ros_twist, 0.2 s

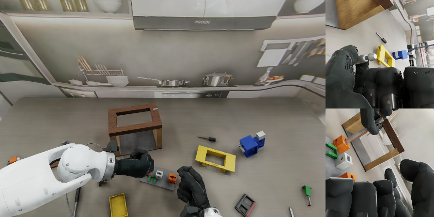R 402 -67 113, 63 50 59, -62 -12 77, 15, tips -15 -136 175, -15 -164 175, -15 -132 119, 0 -126 108, 13 -127 98. L 445 58 109, 71 -7 -70, -10 -99 0, 5, tips -1 148 183, -4 163 176, -9 142 118, 2 139 106, 16 129 87. Camera 96 -6 694, 72 1 -69, 3 -100 1

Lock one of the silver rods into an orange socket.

right_twist: {linear: {x: 0.000, y: 0.000, z: 0.000}, angular: {x: 0.00, y: 0.00, z: 0.00}}
right_gripper: {position: 0.017}
right_thumb: {thumb_x: 0.000, thumb_y: 0.000, thumb_z: 0.000}
right_index: {index_x: 0.000, index_y: 0.000, index_z: 0.000}
right_middle: {middle_x: 0.000, middle_y: 0.000, middle_z: 0.000}
right_ring: {ring_x: 0.000, ring_y: 0.000, ring_z: 0.000}
right_little: {little_x: 0.000, little_y: 0.000, little_z: 0.000}
left_twist: {linear: {x: 0.000, y: -0.002, z: -0.001}, angular: {x: 0.03, y: -0.01, z: 0.69}}
left_gripper: {position: 0.000}
left_thumb: {thumb_x: 0.000, thumb_y: 0.000, thumb_z: 0.000}
left_index: {index_x: 0.000, index_y: 0.000, index_z: 0.000}
left_middle: {middle_x: 0.000, middle_y: 0.000, middle_z: 0.000}
left_ring: {ring_x: 0.000, ring_y: 0.000, ring_z: 0.000}
left_little: {little_x: 0.000, little_y: 0.000, little_z: 0.000}
